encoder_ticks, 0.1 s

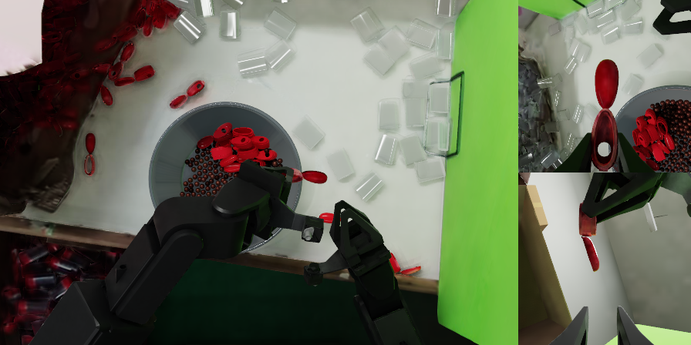R joints -29 20 38 -63 51 -51 -10, 560 -154 241, 67 37 64, -57 -30 77, 20. L joints 78 -5 -53 54 21 -64 -43, 611 -60 302, 40 -50 -77, -81 20 -55, 18. Camera 563 -22 1298, 6 0 -100, -2 -100 0
1715,2272,2481,1328,2624,1472,1930,20,2931,1986,1445,2666,2292,1325,1562,18

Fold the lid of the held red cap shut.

1703,2265,2487,1326,2634,1481,1934,20,2930,1988,1445,2663,2300,1325,1549,12
